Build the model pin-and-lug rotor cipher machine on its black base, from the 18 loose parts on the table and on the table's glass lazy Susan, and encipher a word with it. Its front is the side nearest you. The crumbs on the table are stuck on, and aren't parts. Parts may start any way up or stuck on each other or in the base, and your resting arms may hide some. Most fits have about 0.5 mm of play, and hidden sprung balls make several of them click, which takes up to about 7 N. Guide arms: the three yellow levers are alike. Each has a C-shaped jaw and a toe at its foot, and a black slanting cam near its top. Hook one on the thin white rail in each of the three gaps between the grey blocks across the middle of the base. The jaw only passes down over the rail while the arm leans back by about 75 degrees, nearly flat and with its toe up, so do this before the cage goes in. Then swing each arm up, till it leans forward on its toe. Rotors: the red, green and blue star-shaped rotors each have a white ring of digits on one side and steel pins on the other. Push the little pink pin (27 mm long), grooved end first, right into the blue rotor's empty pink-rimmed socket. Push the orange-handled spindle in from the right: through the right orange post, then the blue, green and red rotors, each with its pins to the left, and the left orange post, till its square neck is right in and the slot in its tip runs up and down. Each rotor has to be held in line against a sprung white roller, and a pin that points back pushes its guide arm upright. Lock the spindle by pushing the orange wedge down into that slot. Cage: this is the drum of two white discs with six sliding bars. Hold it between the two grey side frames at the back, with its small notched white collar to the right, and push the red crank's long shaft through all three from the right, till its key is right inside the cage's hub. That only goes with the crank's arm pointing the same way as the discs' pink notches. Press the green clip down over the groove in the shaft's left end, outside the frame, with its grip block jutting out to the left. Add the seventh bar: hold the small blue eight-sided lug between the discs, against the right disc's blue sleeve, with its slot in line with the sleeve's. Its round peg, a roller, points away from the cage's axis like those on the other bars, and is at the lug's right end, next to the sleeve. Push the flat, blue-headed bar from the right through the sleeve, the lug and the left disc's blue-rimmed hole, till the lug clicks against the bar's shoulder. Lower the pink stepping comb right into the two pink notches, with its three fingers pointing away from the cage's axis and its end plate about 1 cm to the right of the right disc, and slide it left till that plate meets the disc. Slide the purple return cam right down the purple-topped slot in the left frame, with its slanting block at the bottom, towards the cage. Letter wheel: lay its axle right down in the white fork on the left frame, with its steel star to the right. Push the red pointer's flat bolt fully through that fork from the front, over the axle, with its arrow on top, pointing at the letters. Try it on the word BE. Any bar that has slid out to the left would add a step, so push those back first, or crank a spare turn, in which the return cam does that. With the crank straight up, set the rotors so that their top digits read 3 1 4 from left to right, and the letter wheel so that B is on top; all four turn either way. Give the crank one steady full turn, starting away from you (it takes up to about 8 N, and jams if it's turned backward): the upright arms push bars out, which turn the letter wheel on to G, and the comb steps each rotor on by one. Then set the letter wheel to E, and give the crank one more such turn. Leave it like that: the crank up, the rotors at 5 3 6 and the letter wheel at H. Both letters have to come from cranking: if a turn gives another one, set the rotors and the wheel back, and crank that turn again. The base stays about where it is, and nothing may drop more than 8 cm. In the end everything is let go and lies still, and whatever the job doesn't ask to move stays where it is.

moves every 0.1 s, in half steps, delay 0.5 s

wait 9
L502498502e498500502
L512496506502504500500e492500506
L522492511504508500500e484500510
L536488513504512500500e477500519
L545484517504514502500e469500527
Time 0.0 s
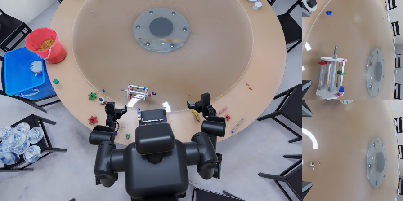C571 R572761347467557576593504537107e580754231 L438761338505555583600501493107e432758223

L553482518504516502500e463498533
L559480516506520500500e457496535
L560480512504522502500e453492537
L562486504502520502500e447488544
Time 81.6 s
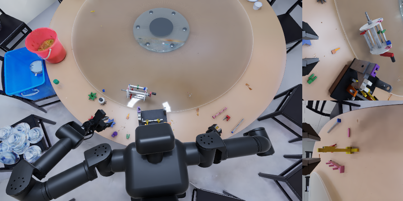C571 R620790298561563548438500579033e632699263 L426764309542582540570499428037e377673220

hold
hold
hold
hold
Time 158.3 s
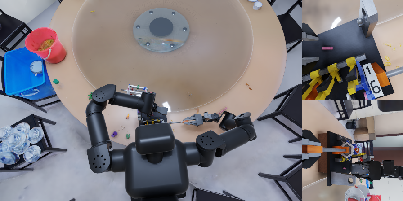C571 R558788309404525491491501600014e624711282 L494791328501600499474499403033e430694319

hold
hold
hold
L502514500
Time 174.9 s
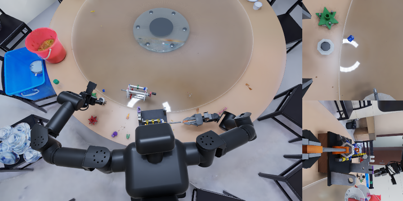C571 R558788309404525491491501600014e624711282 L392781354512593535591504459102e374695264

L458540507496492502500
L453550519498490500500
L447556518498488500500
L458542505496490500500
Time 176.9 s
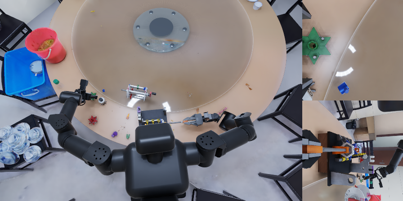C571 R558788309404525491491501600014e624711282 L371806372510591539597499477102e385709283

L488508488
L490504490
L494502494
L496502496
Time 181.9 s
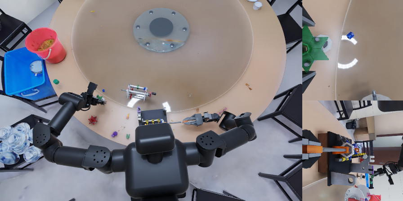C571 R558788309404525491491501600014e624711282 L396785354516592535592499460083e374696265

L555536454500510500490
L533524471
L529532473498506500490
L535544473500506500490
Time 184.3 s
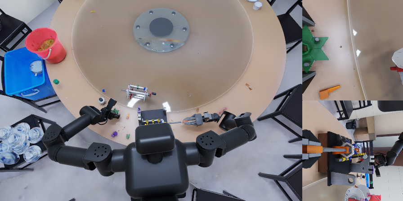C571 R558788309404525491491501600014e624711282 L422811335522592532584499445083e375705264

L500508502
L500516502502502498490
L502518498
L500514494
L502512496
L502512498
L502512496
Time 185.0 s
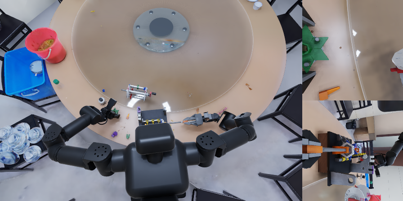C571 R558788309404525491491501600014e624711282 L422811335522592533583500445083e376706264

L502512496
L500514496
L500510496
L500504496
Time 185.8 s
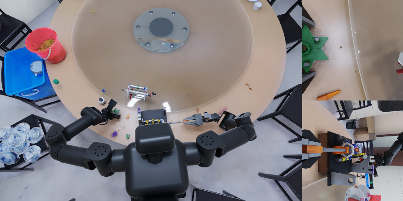C571 R558788309404525491491501600014e624711282 L422816335523592533583499444083e377708265

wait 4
L500498502500498500524
L498498502500498500524
L498498502500500500521
L498498504500500500507
L494482498
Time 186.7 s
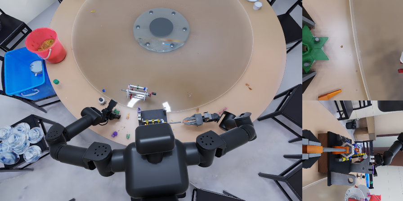C571 R558788309404525491491501600014e624711282 L422816335523592533583499444083e377708265

L490464492
L490454490506494500500
L492454490512490500500
L496474492516482500500
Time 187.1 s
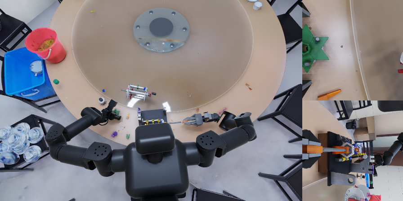C571 R558788309404525491491501600014e624711282 L422816335523592533583499445106e376708265

L502492496520474497500
L506502490520474497500
L504506486520474497500
L506506486520472497500
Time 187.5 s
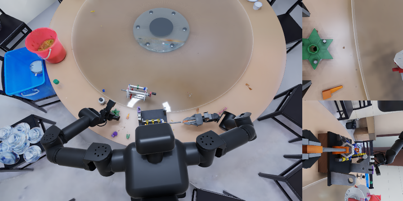C571 R558788309404525491491501600014e624711282 L421810333522591536585500447106e374704261

L506508486520472497500
L508508488520474497500
L508508488520474497500
L508508488520474497500
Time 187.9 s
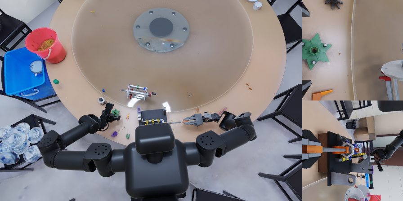C571 R558788309404525491491501600014e624711282 L421806333514583554593507465106e373703255

L508510488518474499500
L506510490520474499500
L508510492522474497500
L506512490520474497500
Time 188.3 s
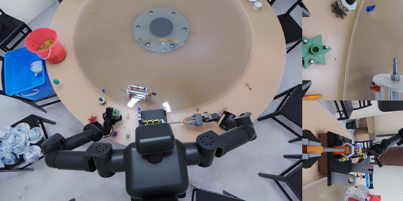C571 R558788309404525491491501600014e624711282 L421806333502572569599510487106e374707254

L506510492520474497500
L504510494520474497500
L504508498522472499500
L504506500522472499500
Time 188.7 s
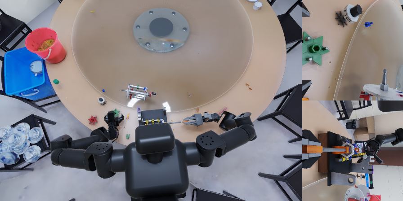C571 R558788309404525491491501600014e624711282 L422806332487560579599509509106e377716256

L504508502522474497500e548562491
L500506504512486500500e528538487
L498506500
L496500502
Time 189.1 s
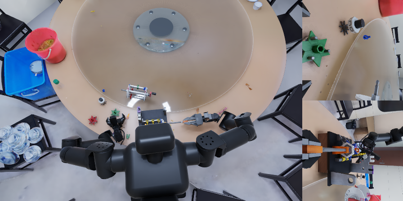C571 R558788309404525491491501600014e624711282 L422807330471547584595504531106e384728257

hold
hold
hold
hold
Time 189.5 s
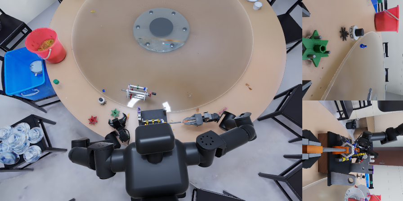C571 R558788309404525491491501600014e624711282 L423808330460538583590499544106e391737257

hold
L494504512
L491510522
L489508524
L493506520502498502500
L494504516e508510494
L496502510e504506488
L494502504
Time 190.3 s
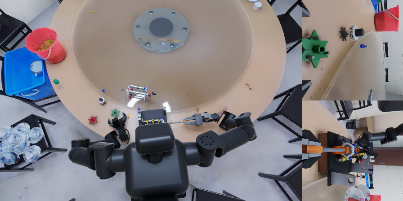C571 R558788309404525491491501600014e624711282 L422809332460538583590499543106e391738257

L496504508
L494504510
L494504512
L494502512
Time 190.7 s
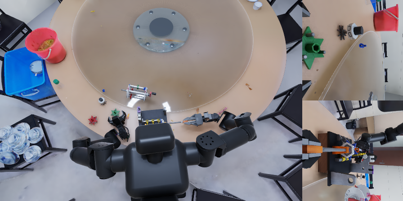C571 R558788309404525491491501600014e624711282 L421811336459537584590500544106e393739257

L498500506
hold
hold
hold
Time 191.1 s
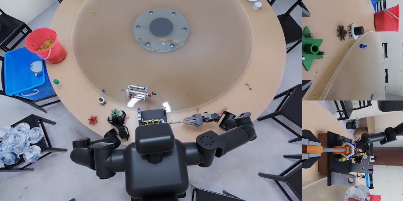C571 R558788309404525491491501600014e624711282 L420812337459537583590500544106e393739257

L500500502500500500460
L500500502500500500460
L500500502500500500460
L500500500500500500460
L500500500500500500460
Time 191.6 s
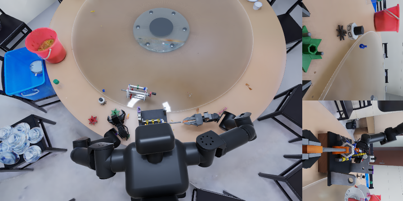C571 R558788309404525491491501600014e624711282 L419812338459537583590500544106e393739257

L500500500500500500460
hold
hold
hold
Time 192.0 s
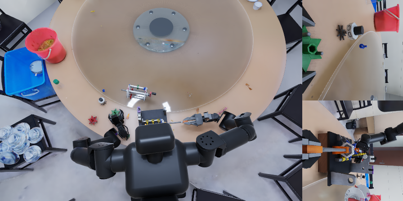C571 R558788309404525491491501600014e624711282 L419812338459537583590500544083e393739257

hold
L500478500
L500458500
L510438504504508512490
L520428503509516524490
L524430505511518530490
L524434505511518532490e484482486
L526438505511520530490e483484482
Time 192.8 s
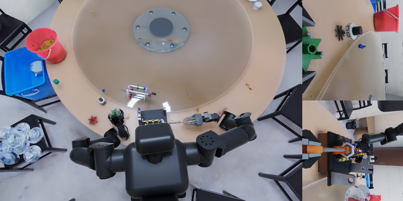C571 R558788309404525491491501600014e624711282 L419809338459537583590500544083e392738257

L522442501511518528490
L522442503511520530490
L524442503511520530490
L526446503509520530490
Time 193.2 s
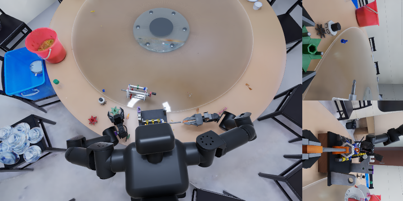C571 R558788309404525491491501600014e624711282 L423795339463524590593515535083e387732258

L528448501509522530490e486478484
L526448501511522530490e485478482
L522450499511520530490
L524450501511522530490
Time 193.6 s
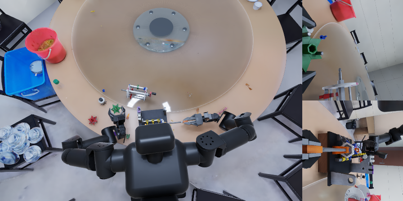C571 R558788309404525491491501600014e624711282 L429782340473509596591534523083e384728256

L524450501511522530490
L526454499511522530490
L526456499511522528490
L526458497511522528490
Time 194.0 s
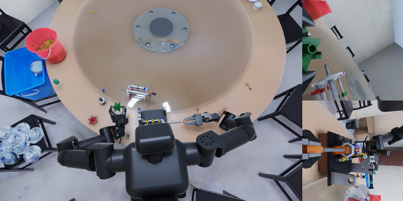C571 R558788309404525491491501600014e624711282 L434772341488497599584553512083e381723254

L524458497511522528490
L524460497511522528490
L526462497511522528490
L526464495511524528490
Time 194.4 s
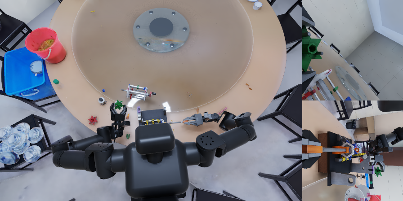C571 R558788309404525491491501600014e624711282 L440762341507488599572570503083e377717253

L524464495511524528490
L524466495513524528490
L526466495513524528490
L524468495513524528490
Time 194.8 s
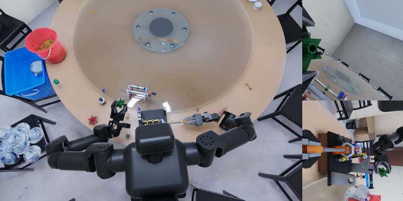C571 R558788309404525491491501600014e624711282 L446753341527484595555583499083e375710251

L526468495513524526490
L526470495513524526490
L526472493513524526490
L524474493515524526490
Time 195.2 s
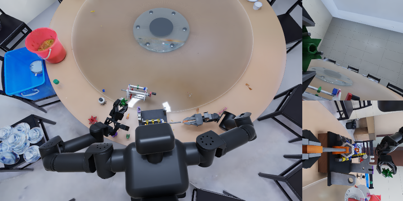C571 R558788309404525491491501600014e624711282 L452747340547485587536593497083e373704249

L524476493515526526490
L522480495515526528490
L522480495515524528490
L524482493515524526490
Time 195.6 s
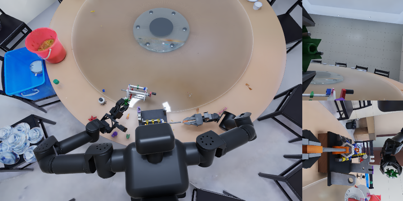C571 R558788309404525491491501600014e624711282 L458742338565489575516599500083e372699248

L524484489515524526490
L524486491515524524490
L526488489517526524490
L526490489517526526490
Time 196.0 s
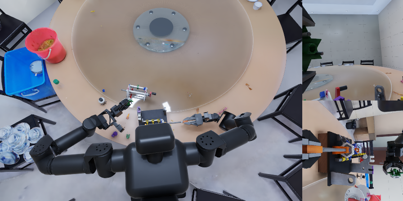C571 R558788309404525491491501600014e624711282 L464738336580497560497600509083e371696248

L526492489517526526490
L528494487517526524490
L528496487517526524490
L526500485517526524490
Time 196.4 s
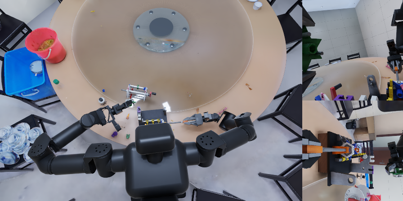C571 R558788309404525491491501600014e624711282 L470736333589508544481596520083e371695250

L526502485519524523490
L528506485519524523490
L529506481517526524490
L529508479517526524490
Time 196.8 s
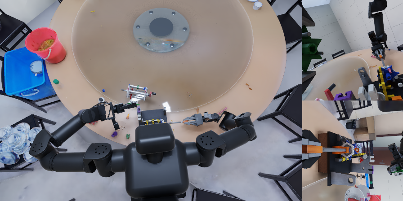C571 R558788309404525491491501600014e624711282 L475736329594522528469588536083e372697255

L529510479519526523490
L529514477521526523490
L529516477521524523490
L529520475519524523490e523520545
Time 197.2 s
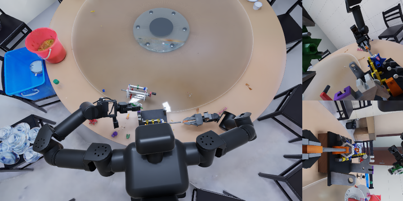C571 R558788309404525491491501600014e624711282 L481739325592536514462576552083e374699262

L529522473519526523490e527520549
L531526471519524521490
L529528471521524523490
L529534467519524523490
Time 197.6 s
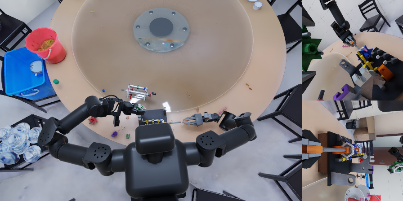C571 R558788309404525491491501600014e624711282 L486743321585552504460561568083e377702271

L529536467519524523490
L529540465519524525490
L529542467521524525490
L529544465521524523490
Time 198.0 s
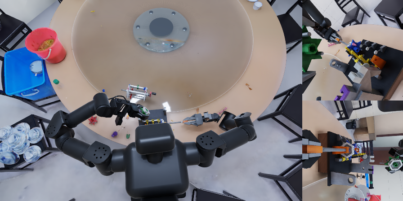C571 R558788309404525491491501600014e624711282 L492748316575566499463543582083e383705281

L527546465519522523490
L515530476510514516490
L513526480508512512490
L512532486510510514490
